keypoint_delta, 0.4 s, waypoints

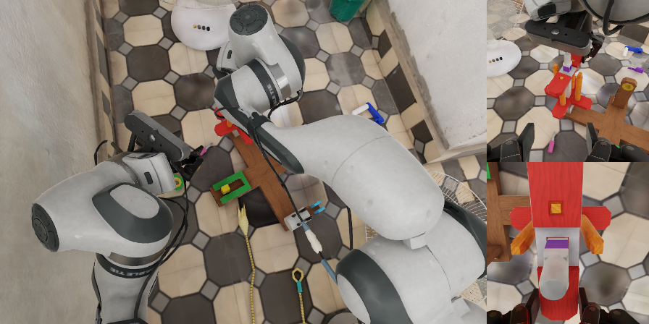R 111 775 448, 19 97 14, -51 -2 86, 46. L -72 654 246, 44 66 61, 81 0 -59, 60. Camera 1003, 8 95 30, 100 -8 0

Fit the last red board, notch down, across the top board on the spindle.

R498490499503501495498500504 L500500500503500497496500503
